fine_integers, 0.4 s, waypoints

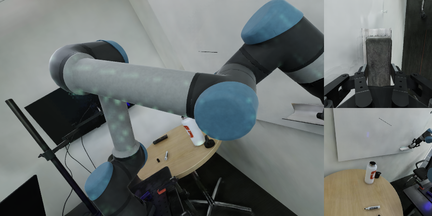R 111 -715 279, 24 -39 -89, -53 72 -45, 42. Camera -299 -545 546, 85 49 -18, 35 -79 -50
11134,-71542,27921,-9083,28105,-6909,4191

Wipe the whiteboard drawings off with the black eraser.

10867,-72082,27585,-9062,28112,-6948,265
